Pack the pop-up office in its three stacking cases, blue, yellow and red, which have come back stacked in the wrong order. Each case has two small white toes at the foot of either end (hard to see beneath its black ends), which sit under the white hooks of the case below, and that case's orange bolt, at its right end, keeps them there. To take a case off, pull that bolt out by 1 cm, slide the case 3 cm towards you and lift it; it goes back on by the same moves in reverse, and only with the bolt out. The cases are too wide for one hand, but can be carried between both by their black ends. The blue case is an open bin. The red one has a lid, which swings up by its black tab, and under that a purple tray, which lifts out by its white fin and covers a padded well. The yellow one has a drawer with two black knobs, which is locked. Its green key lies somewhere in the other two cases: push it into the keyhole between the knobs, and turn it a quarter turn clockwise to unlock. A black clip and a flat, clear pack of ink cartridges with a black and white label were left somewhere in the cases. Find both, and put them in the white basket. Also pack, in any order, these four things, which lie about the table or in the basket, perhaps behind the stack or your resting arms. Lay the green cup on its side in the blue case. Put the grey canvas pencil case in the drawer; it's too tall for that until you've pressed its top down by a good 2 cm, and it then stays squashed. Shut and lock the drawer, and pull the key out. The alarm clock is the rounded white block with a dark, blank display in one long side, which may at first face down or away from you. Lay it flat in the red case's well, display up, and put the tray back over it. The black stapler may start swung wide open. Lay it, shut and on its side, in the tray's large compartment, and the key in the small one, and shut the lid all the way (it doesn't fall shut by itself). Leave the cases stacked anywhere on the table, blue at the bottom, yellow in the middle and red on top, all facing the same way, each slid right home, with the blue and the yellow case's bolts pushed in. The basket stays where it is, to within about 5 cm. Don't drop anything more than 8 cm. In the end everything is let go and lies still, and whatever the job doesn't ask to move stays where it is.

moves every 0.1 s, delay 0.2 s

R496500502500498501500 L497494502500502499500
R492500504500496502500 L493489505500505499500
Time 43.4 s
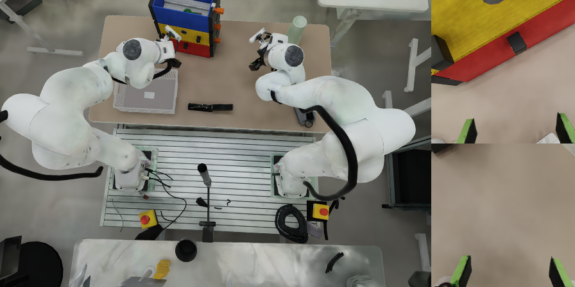C578 R551763411480584551578482559082e598654288 L449766414521586546580512442082e394654295

R485500510500493504492 L487478509499508498500
R481500513500490506492 L485473511499511498500
R481500512500490506494 L486473510499510497500
R482500511500491505494 L486475509499510497500
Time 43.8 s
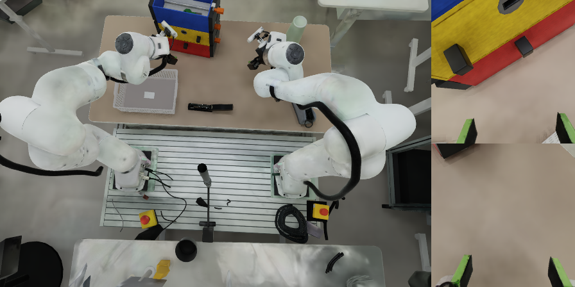C578 R546763414472582549573485567074e599654292 L445758417527586544574511434082e388654294

R481499511500490505494 L486474510500511497500
R479500513500489506495 L484470512499512497500
R478500515500489507493 L484470512499512497500
R479500514500489506493 L484470512499512497500
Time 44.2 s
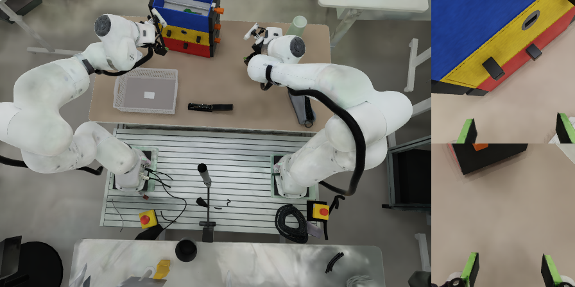C578 R538763418459580544563490577068e599654300 L438747422536585539563508423082e380655293

R479500514500489506493 L484471512500512496500
R488499509500494504500 L491483506500507498500
R488500509500494504494 L491483507499507498500
R483500508500491504494 L489478509500510498500
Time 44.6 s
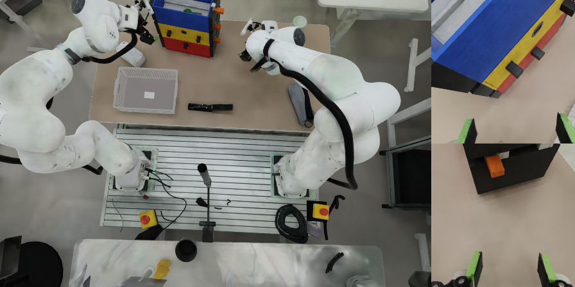C578 R531763423447576538553494585061e593656306 L432736427545584532552505415082e375656294

R478499514500489506495 L481468514499512497500
R480500516500490506493 L482469513499512497500
R480500513500490506493 L486472514499512497500
R480500513500490506493 L484471515500512497500
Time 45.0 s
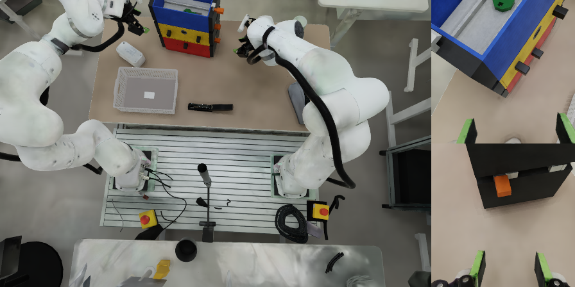C578 R523763427438572530541497591054e586658311 L426726431551582525538504408082e375656298

R477500514500488506493 L483472516499513497500
R475500516501487507493 L484474518499514497500
R480499514500490506495 L489481517499511498500
R491500508500496503500 L493490522500512497500
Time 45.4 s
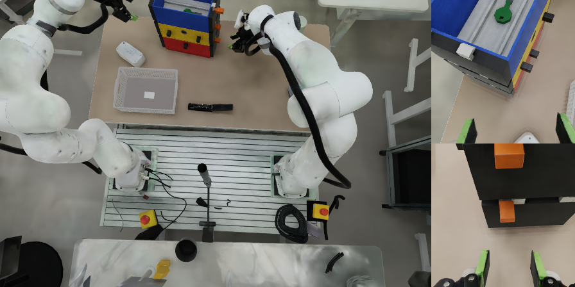C578 R514763432427566519525500597040e578662317 L420715437558580514521502402082e382656308

R498498501 L497497515500509498500
R500498499 L495497521500510498500
L499495513500507498500
L496505521499509497500
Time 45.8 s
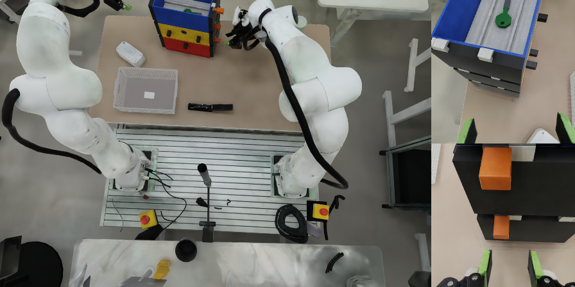C578 R512763434425564516521500598040e575664321 L419712444561579506507501400082e398659325

L504512526500511497500
L503515530499512497500
L501508518500506499500
L502500511500504499500
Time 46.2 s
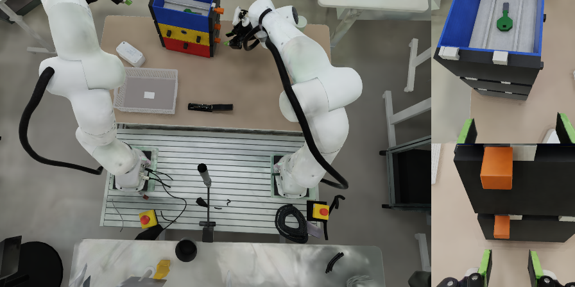C578 R512763434425564516521500598040e575664321 L419716452564576497495500400082e407667339

L503501509500505499500
L501511515500506499500
L501510514500505499500
L503502508500504499500
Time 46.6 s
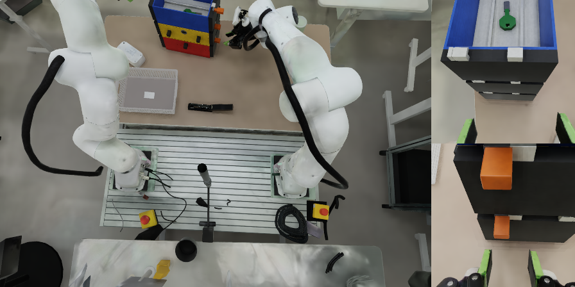C578 R512763435425564516521500598040e575664321 L420719458565575492487500401082e406674350

L501500506
L501503508500502499500
L502503507500502499500
L501503506500503499500
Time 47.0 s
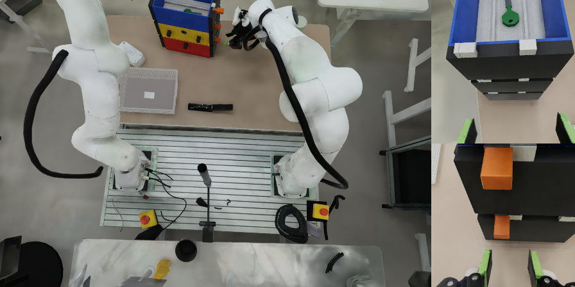C578 R512763434425564516521500598040e575664321 L420721462565575489482500402082e404680356

L500503506
L500501504
hold
L501498499
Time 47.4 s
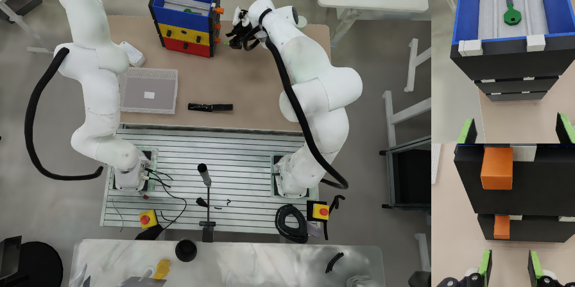C578 R512763434425564516521500598040e575664321 L421723464566574487480501402082e402684360

hold
hold
hold
hold
hold
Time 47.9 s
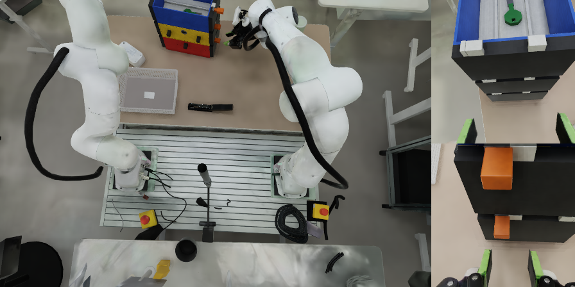C578 R512763434425564516521500598040e575664321 L421723464566574487480501402082e402684360

R498500499
R496500499
R490502499
R486503500
R482504500
R483504501
R487502501
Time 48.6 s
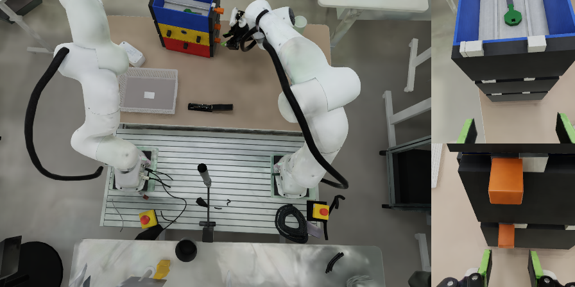C578 R507764434425564516521500598040e573665321 L421723464566574487480501402082e402684360

R491501501
R494501501
R496502501
R497502502
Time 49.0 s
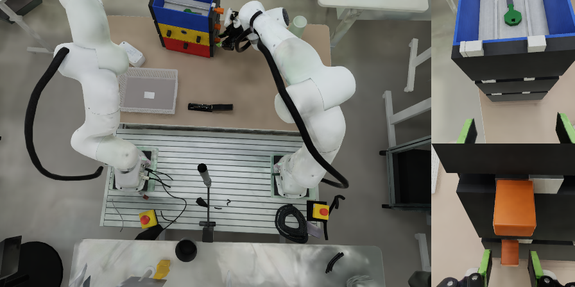C578 R503765434425564516521500598040e571666321 L421723464566574487480500402082e402684360

R498501501500501500460
R499500501500501500460
R499500501500500500464
R500500500500500500473
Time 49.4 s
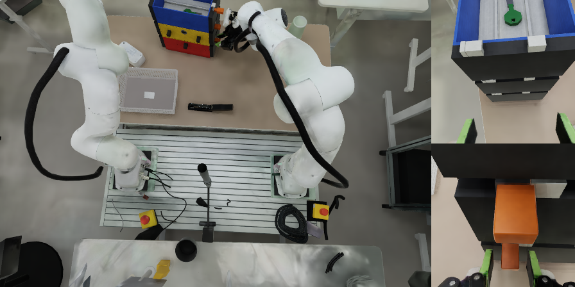C578 R502765434425564517522500598028e571666321 L421723464566574487480501402082e402684360

R500500500500500500481
R500500500500500500481
R500500500500500500481
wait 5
R501500500
R504500499
R507500499
R509500498
R509500498
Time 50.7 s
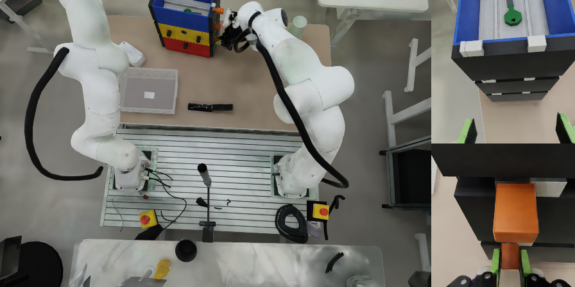C578 R503765434425564517522500598020e571666321 L421723464566574487480501402082e402684360

R506500499
R503500500
hold
hold
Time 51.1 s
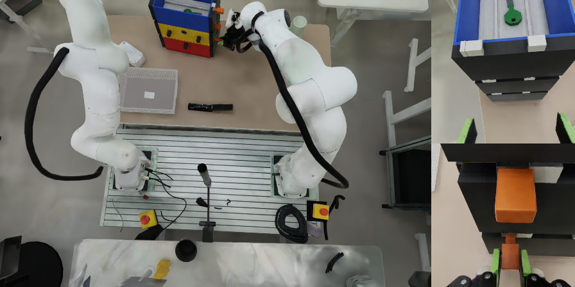C578 R505765433425564517522500598020e572665321 L421723464566574487480501402082e402684360

hold
hold
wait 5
R500500500500500500521
R500499500500500500521
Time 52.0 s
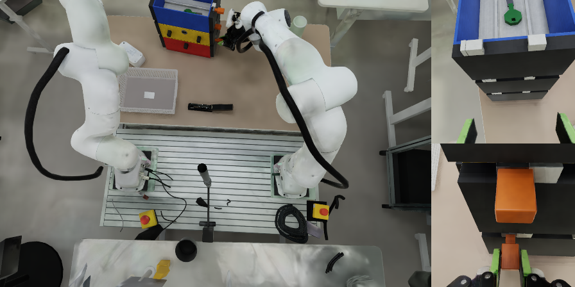C578 R505765433425564517522500598020e573665321 L421723464566574487480501402082e402684360

R500500500500500500521
R498500498500499500513
R504501497
R512500498
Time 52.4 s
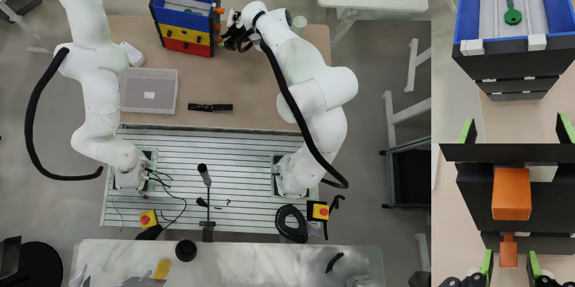C578 R506765433425564517522500598041e573665321 L421723464566574487480501402082e402684360

R519490497
R520479496
R511461497
R503452498
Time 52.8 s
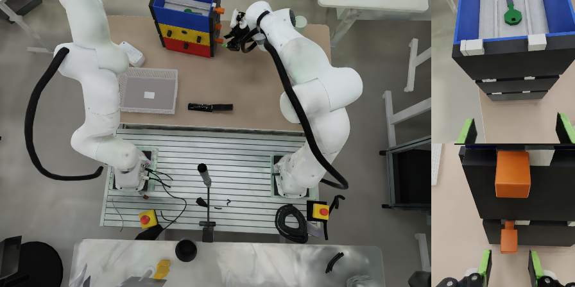C578 R511763433425564517521500598041e576663319 L421723464566574487480501402082e402684360

R495451499
R495456500
R487479502
R481495503
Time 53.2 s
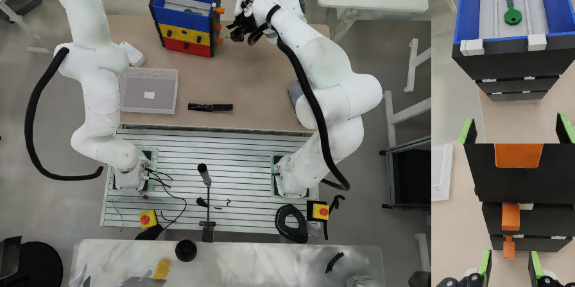C578 R512744432425564517521499598041e584659314 L421723464566574487480501402082e402684360

R481507504
R486503505
R490497503
R492499502
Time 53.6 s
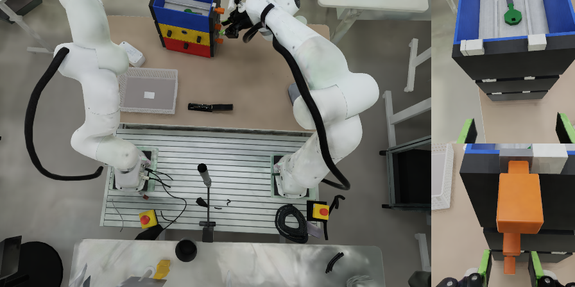C578 R506741433425565516521500598041e583659314 L421723464566574487480501402082e402684360

R492501502
R494500503
R496499502
R498500501500501500460
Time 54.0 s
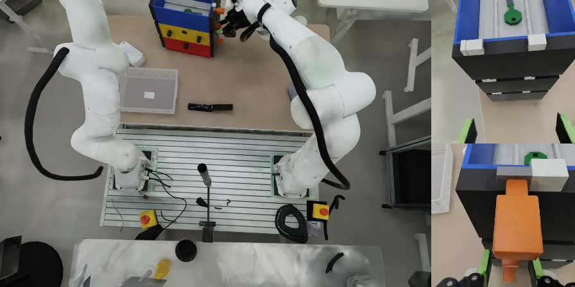C578 R503741434425564516521500598041e581660315 L421723464566574487480501402082e402684360

R498501501500501500460
R498500500500501500463
R499500500500500500473
R500500500500500500481
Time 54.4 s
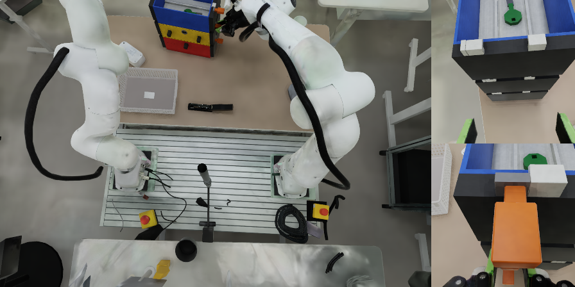C578 R503741434425564517522500598024e581660315 L421723464566574487480501402082e402684360

R500500500500500500481
R500500500500500500481
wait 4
R501500500
R502500500
R504500500
R507500499
R509500499
R510500498
R507500499
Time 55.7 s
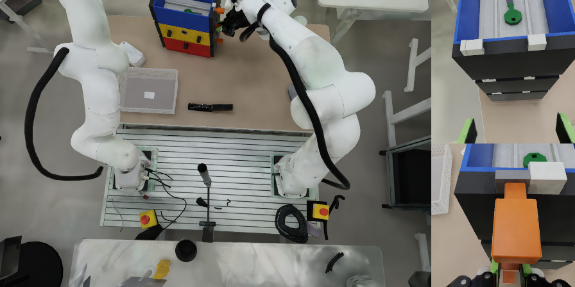C578 R504741434425564517522500598020e581660315 L421723464566574487480501402082e402684360

R504500499
hold
hold
hold
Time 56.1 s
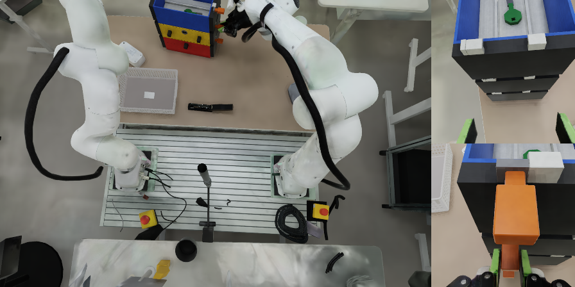C578 R505741433425564517522500598020e582659314 L421723464566574487480501402082e402684360

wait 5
R500500500500500500521 L504501497
R500500500500500500521 L509502495
R500500500500500500521 L518504491
R499500500500500500512 L524506490
R504500499 L526509491
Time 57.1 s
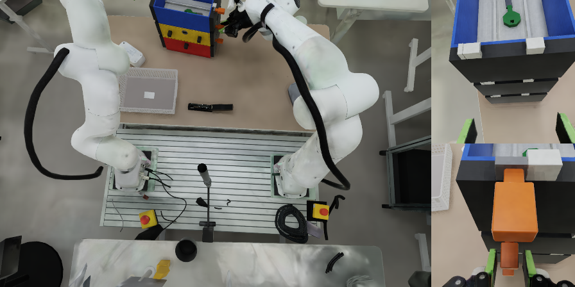C578 R506741433426565517522500598033e583659314 L424723463566574486479500402082e404682358

R511500498 L525511494
R519490497496500501481 L513507497
R521479497493500502481 L503502499
R514469505490499502463 L496498500
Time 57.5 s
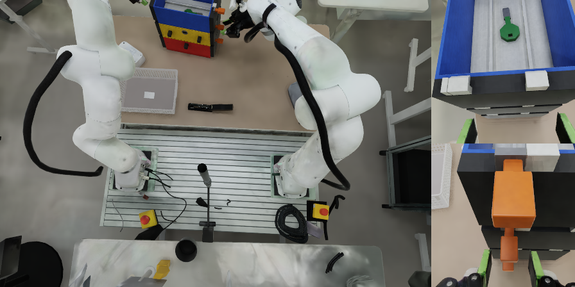C578 R509740433426565517522501597040e584659314 L434727459566574486479500402082e409678353

R505467512488499502473 L498499499
R498473515489499501482
R496482518491499501491
R495488517493500501500
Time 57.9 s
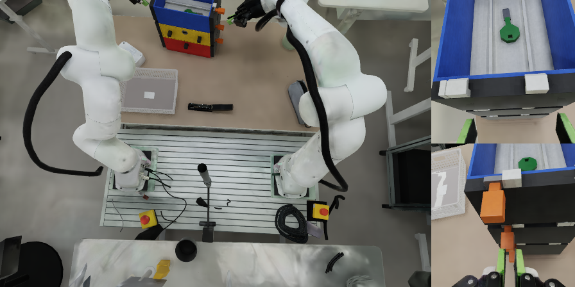C578 R514727435423563506521517596001e586660316 L434726459566574487479501402082e410677352

R494490517494499501500
R496494511496499501500
R493498505
R491502503
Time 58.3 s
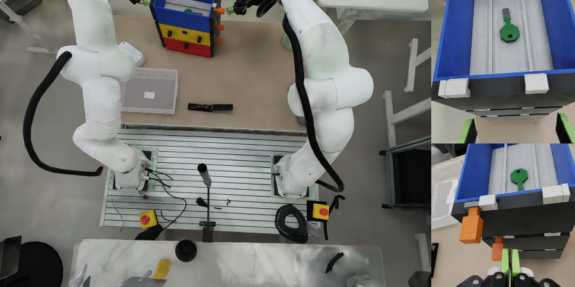C578 R513724440422563501521525595001e581663322 L434726459566574487480501402082e410677352

R489503502
R491503504
R493502503
R492502503
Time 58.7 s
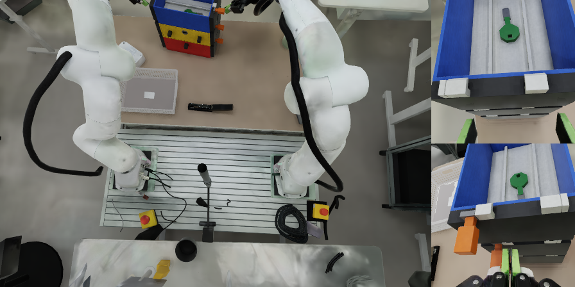C578 R510724442422562499520526594001e579665325 L434726459566574487480501402082e410677352

R491502503
R493501503
R497500502
hold
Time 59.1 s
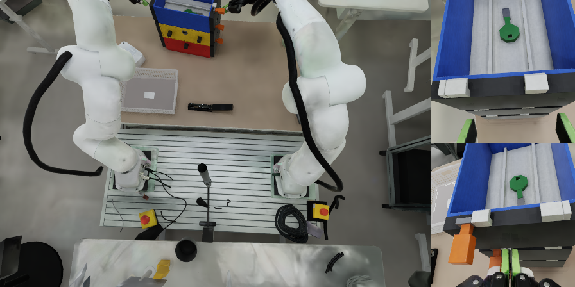C578 R507725442422562499520526594001e578666325 L434726459566574487480501402082e410677352

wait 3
R498500501 L501500500
R498500501 L501500500500501500500
R496500501 L503500500
R495500501 L504500500
R493500501 L506500500
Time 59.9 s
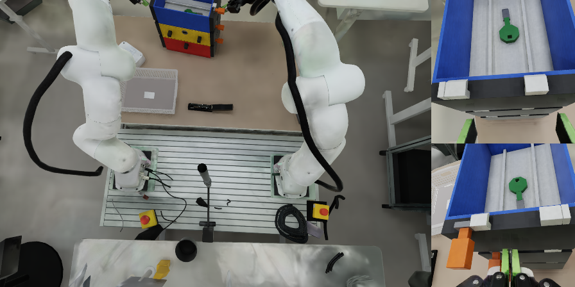C578 R506725443422562500520526594001e577666326 L434727459566574486479501402082e410677352

R492500502 L508500499
R493500502 L508500499
R494500502 L507500498500501500500
R494500501 L505500498
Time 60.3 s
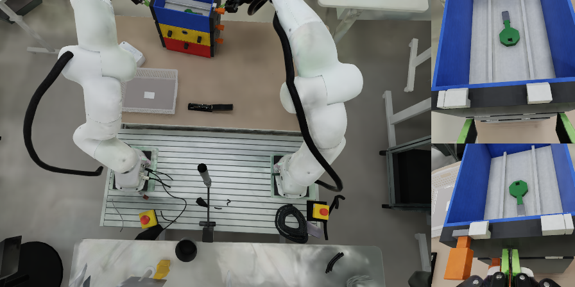C578 R504725443422562500520526594001e577667326 L437727459566574486478501402082e411677352

R492500501 L506500498
R491499501 L508499498
R491498501 L509498497
R491498497 L509497493
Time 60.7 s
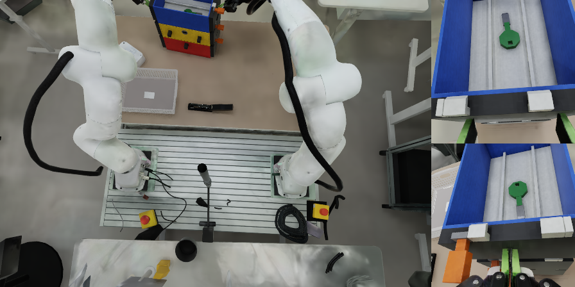C578 R503725443422562499520526594001e576667327 L437727459565575486478501402082e411677351

R490497494 L508496490
R489497489 L507496485
R489497486 L507497483
R490497486 L508498482
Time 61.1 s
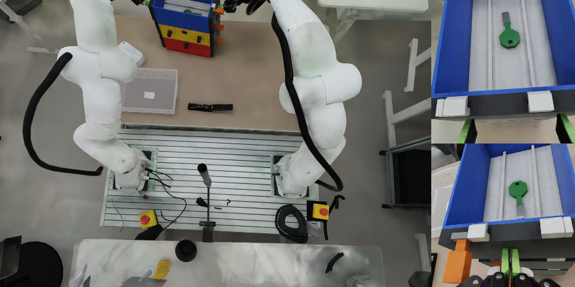C578 R503725442422563499520526594001e576666326 L436727457565575486479501402082e411676350

R490498486 L509498483
R490497489 L510497486
R489497492 L511496488
R488495496 L513494492
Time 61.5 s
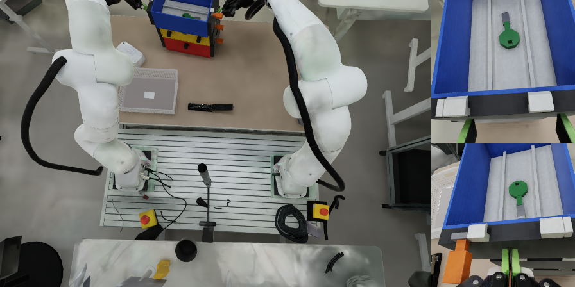C578 R501725437422563499520526594001e578664322 L435726452564575486479501402082e411671345

R487493499 L516493494
R485487500 L518488495
R482482501 L521484494
R483474500 L521474494498501498500
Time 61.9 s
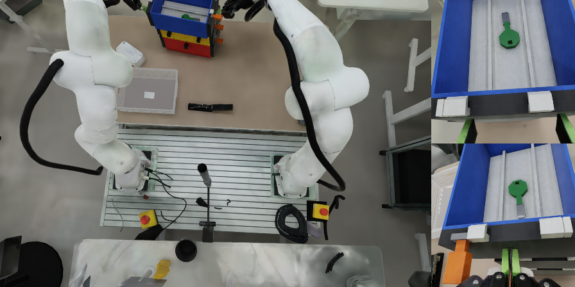C578 R501724436423563499520526594001e579663321 L435725451564576487479501402082e410670343

R483469498 L522469493498502497500
R483477498 L522477494498502497500
R483489498 L522490494498502496500
R483499499 L522498495498502496500
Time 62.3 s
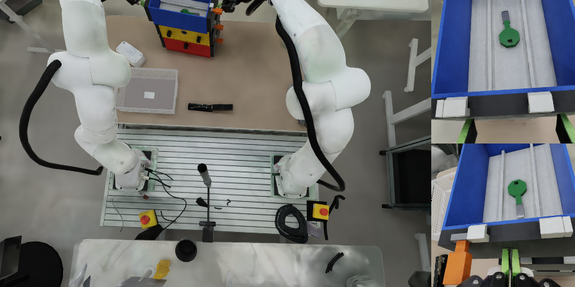C578 R501715436423563499520526594001e580663321 L434717451563577488479501402082e409669342

R483497499 L522496495499502496500
R483493499 L522494495499502497500
R483493499 L522494495499502497500
R483494499 L522494495499502497500
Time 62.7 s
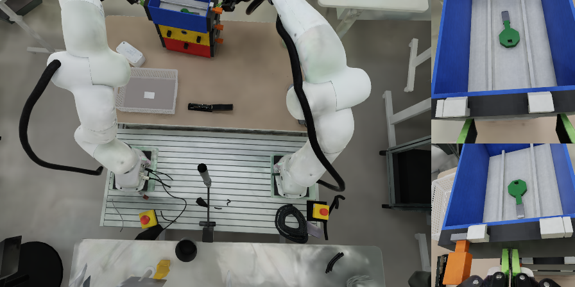C578 R501716436423564499520526594001e580663321 L435717451563576487480501402082e409669343

R483495499 L522494495499502497500
R483495499 L521494494499502496500
R483495499 L521495494499502496500
R485495497 L524495492499501496500
R488495496 L527495491499501497500
R495495491 L533495484499500497500
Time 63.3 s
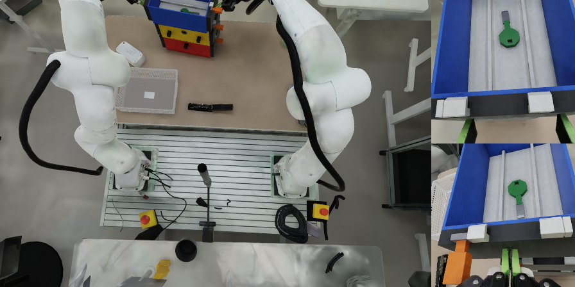C578 R501716436423564499520526594001e581662320 L435717450564576488480501402082e409668341

R499495487501499502500 L537495480498499497500
R505495483501497502500 L543496473498498496500
R508495481500497502500 L546497471499498497500
R501496485500498503500 L539497478499499497500
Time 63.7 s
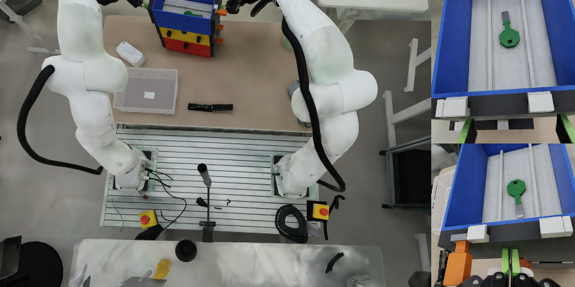C578 R506716433423564499519525595001e583661318 L439717446564576489482501402082e408665336

R500495485500498503500 L538497478499499497500
R503497483500497502500 L540497475499499497500
R503497484500497502500 L540496477500499497500
R504494483500498503500 L541495476500499497500
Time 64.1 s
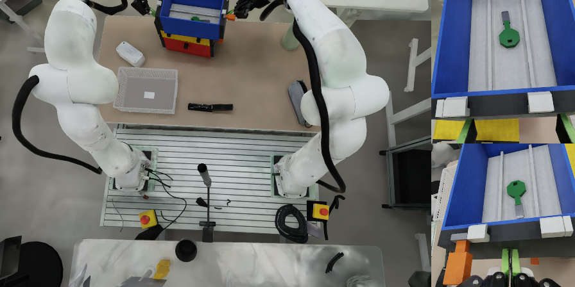C578 R515717427423564495515525596001e590658313 L448718437564576491486500401082e403659324

R504496482500497502500 L540497474499498498500
R502498484 L539496477499498498500
R503494483500498503500 L539495476500498497500
R503496482500497502500 L540497475500498497500
